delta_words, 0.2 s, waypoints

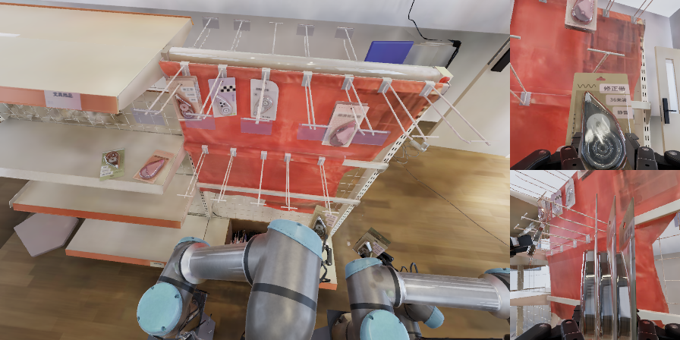R 507 920 326, -65 -15 75, 75 6 66, 49. L 271 791 346, 37 -27 89, 92 -2 -39, 50. Camera 1478, 3 77 64, 100 -3 0

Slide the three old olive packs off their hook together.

R right 0 tipaway 0 close 13 L right 4 down 5 away 18 tipaway 0 close 10
